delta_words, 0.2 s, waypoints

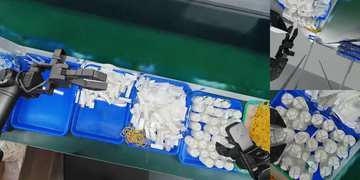R 362 748 -184, -1 100 0, 88 1 48, 37. L -95 648 49, 99 2 -13, 7 -93 36, 61. Camera 920, 1 100 3, 100 -1 0

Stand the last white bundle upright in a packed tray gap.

R down 7 away 1 tipaway 0 close 11 L right 0 tipaway 0 open 1
